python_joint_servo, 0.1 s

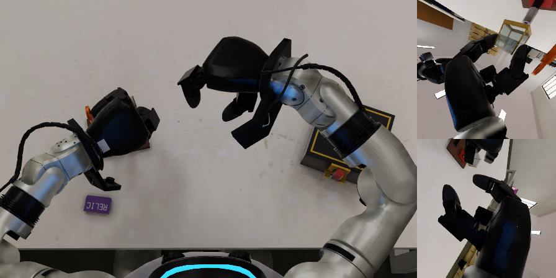R joints -67 -53 57 5 11 -15 29, 298 -17 196, -14 27 -95, 32 92 22, 38, tips 4 61 132, 1 110 128, -40 44 61. L joints -23 63 -39 -11 75 -18 18, 336 135 85, 69 12 -72, -19 98 -2, 40, tips -4 -61 132, -5 -108 134, -41 -42 56. Camera 0 -15 874, 34 0 -94, -2 -100 -1
right.servo_j([-1.169, -0.933, 0.991, 0.088, 0.200, -0.269, 0.508])
right.gripper.move(0.038)
right.move_thumb(0.004, 0.061, 0.132)
right.move_index(0.001, 0.110, 0.128)
right.move_middle(-0.040, 0.044, 0.061)
left.servo_j([-0.399, 1.103, -0.673, -0.183, 1.307, -0.306, 0.316])
left.gripper.move(0.040)
left.move_thumb(-0.004, -0.061, 0.132)
left.move_index(-0.005, -0.108, 0.134)
left.move_middle(-0.041, -0.042, 0.056)

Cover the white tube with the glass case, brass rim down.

right.servo_j([-1.230, -0.883, 1.027, 0.147, 0.286, -0.101, 0.628])
right.gripper.move(0.033)
right.move_thumb(0.004, 0.062, 0.132)
right.move_index(0.001, 0.109, 0.128)
left.servo_j([-0.377, 1.068, -0.699, -0.148, 1.377, -0.270, 0.346])
left.gripper.move(0.000)
